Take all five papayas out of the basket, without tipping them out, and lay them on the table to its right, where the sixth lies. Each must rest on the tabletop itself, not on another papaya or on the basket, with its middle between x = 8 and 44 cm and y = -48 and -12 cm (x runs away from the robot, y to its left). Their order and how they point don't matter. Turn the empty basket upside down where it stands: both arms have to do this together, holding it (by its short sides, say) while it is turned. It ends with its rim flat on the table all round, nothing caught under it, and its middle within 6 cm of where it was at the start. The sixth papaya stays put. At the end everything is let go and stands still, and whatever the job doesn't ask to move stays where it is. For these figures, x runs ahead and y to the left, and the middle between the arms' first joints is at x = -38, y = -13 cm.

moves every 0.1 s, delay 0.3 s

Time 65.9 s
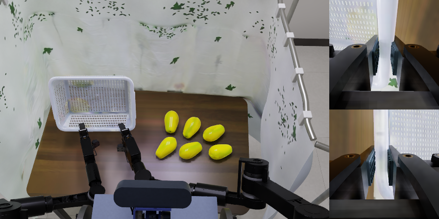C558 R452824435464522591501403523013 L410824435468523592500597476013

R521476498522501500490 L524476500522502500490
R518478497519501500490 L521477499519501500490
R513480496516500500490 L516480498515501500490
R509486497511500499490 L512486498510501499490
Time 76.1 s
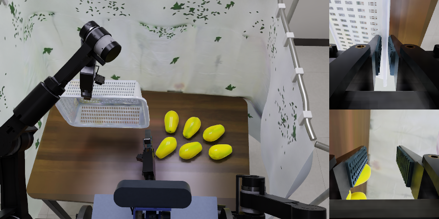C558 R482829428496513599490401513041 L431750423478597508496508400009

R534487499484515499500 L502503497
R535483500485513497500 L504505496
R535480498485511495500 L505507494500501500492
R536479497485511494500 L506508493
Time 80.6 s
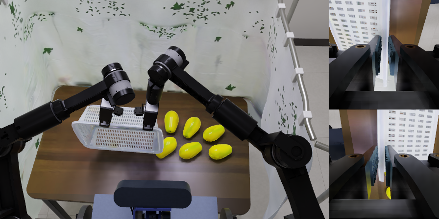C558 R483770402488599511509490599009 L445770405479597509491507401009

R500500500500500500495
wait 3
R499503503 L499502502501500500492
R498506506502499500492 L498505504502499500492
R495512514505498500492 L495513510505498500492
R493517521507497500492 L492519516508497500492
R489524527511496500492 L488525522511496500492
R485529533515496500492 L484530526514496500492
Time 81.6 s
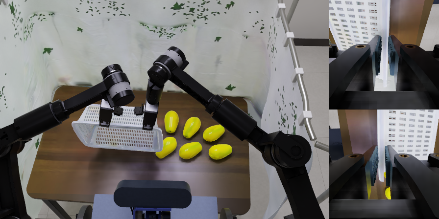C558 R483772404488598513509488599009 L444771407479597512492510401009

R482533535518496500492 L480534527517496500492
R478535534519495500492 L478536527519496500492
R479534531519496500492 L477536524519496500492
R479534525519497500492 L477535519518497501492
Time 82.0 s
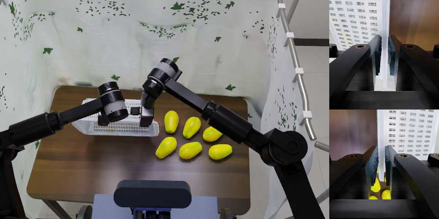C558 R478783417487594531503469595009 L439782418478593530498530405009

R481533518518497501492 L479534512517497501492
R481530512516497501492 L481533508515497501492
R485529509515497501492 L484532502514498501492
R485530501513497501492 L484531498513498501492
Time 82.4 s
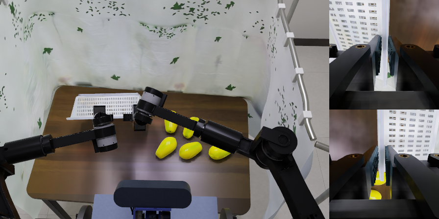C558 R469797430485582556498443582009 L430797428476581554503556417009

R488528498512498501492 L486531492511497501492
R489528492511498501492 L489531488510498502492
R492528486509498501492 L492529484508498501492
R493526483507498501492 L494527480507498501492
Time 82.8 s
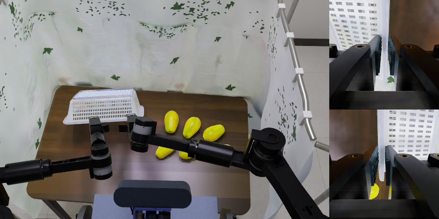C558 R462809433482567572496427568009 L424809430474567570505573432009

R496525482505498500492 L497525478505498501492
R499526480503498500492 L499526477503499500492
R501529480 L501529479
R502531481 L502531481
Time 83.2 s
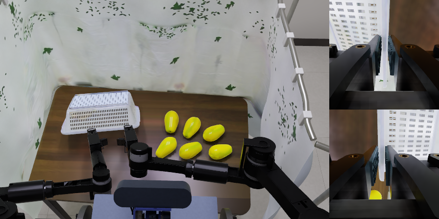C558 R459820428479557579494418557009 L421820423471557577506581442009

R502534483 L502533483
R502535484 L502533485
R502535486 L502534487
R502535488 L502534488
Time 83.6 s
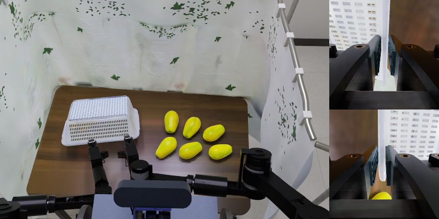C558 R458829421478554581493416554010 L421829417470554579507584446010

R501531491 L502530491
R501527493 L501528494
R501520495 L501520496
R500513497 L501513497
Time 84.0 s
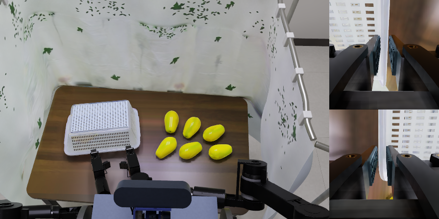C558 R459845415478554581493416554012 L421845411470554579507583445012

R500507498 L500506499
R500502499
hold
hold
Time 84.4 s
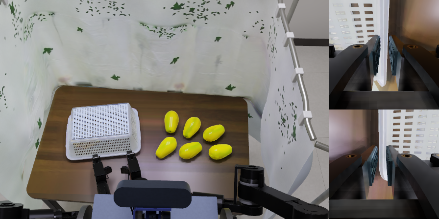C558 R459853414478554581493416554012 L421852409470554578507583445012

R500501499500500501514 L500500499500500501514
R500501499500500501513 L500500499500500501513
R500501500499501500512 L500500500500500500512
L500500500500499500506
hold
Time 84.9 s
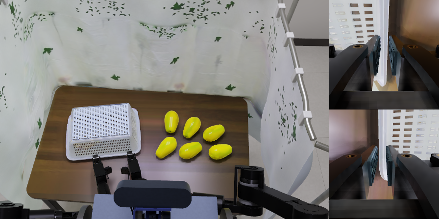C558 R460853414478555581494416555016 L421853409470555578507583445015

hold
hold
R501500495 L502500496
R503499490 L504500491
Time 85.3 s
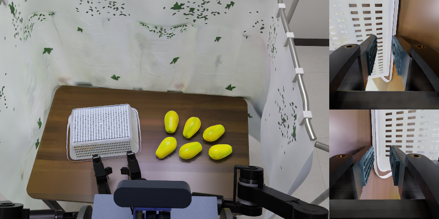C558 R459854413478556580494417556022 L422853409470555578506583444021

R502493489500500500511 L505493489500500500512
R502487488500500500511 L505486488500500500512
R500477490500500500528 L504476490500500500529
R497469492500500500522 L503468492500500500524
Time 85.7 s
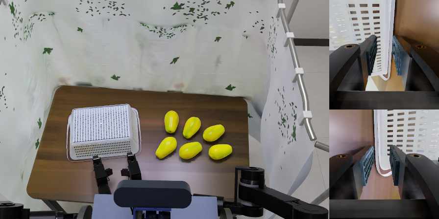C558 R460853411478555580494417556024 L422853407469555578507583444023

R498476496500500500522 L502476495500500499525
R498485498500500500511 L501484497500500499513
R499493499500500500507 L501493499500500500508
R500498499
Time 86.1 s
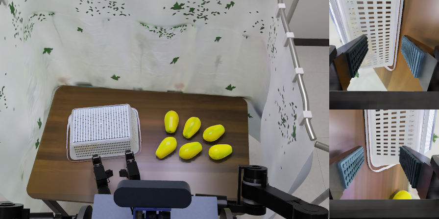C558 R459843407477555580494417555051 L424843402470555578507583444050

hold
hold
hold
hold
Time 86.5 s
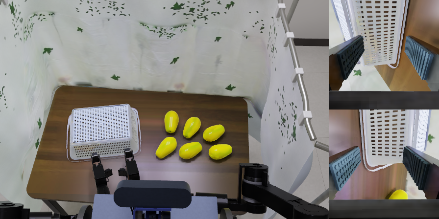C558 R459840406478555580494417555058 L424840401470555578507583444057

hold
hold
hold
hold
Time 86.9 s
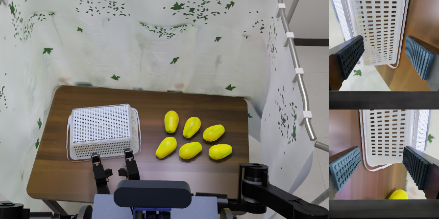C558 R459840406478555580494417555058 L424840401470555578507583444057

hold
hold
hold
hold
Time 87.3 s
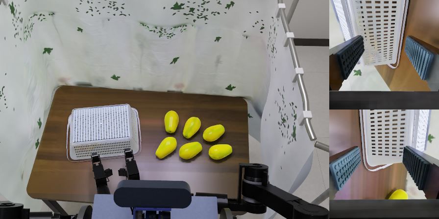C558 R459840406478555580494417555058 L424840401470555578507583444057

hold
hold
hold
hold
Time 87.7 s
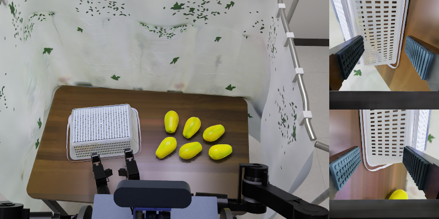C558 R459840406478555580494417555058 L424840401470555578507583444057

done
